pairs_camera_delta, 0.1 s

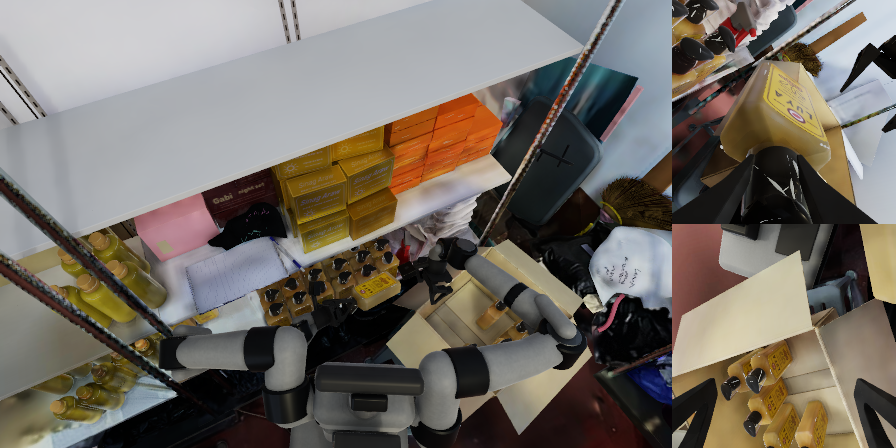R 274 199 1164, -11 81 57, -24 -58 78, 89. L 42 241 1199, 82 -34 46, 45 -12 -89, 25. Camera 1441, 0 -54 -84

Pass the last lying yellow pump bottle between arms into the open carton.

R: position x=-1 y=-2 z=+1 rotation rx=+0.8 ry=-0.5 rz=+0.0 grip=+1 | L: position x=+57 y=+4 z=-9 rotation rx=+0.6 ry=+5.5 rz=+7.8 grip=-25
